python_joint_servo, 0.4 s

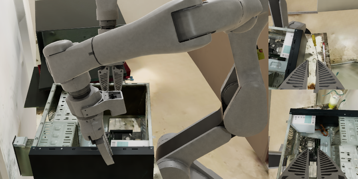R joints 33 -18 -102 -104 73 -55 30, 246 139 240, -8 33 -94, 98 18 -2, 24. L joints -68 66 161 -83 -1 -71 -63, 203 425 235, -24 -7 -97, -29 96 0, 25. Base. Camera 33 1161 978, 11 -82 -56, -99 -13 0
right.servo_j([0.580, -0.317, -1.781, -1.821, 1.269, -0.967, 0.530])
right.gripper.move(0.024)
left.servo_j([-1.187, 1.150, 2.815, -1.452, -0.014, -1.240, -1.099])
left.gripper.move(0.025)
base.move(0.000, 0.000, 0.000)

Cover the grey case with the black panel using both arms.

right.gripper.move(0.026)
left.gripper.move(0.026)
base.move(-0.010, -0.017, 0.040)
